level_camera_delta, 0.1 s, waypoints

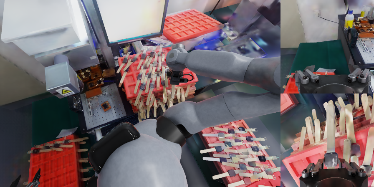R 210 712 410, 17 96 22, -98 14 14, 36. L -540 705 -108, -24 60 77, 95 -2 31, 90. Camera 1166, -1 92 40, 100 1 0

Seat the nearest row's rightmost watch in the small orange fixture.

R500462505501501500485
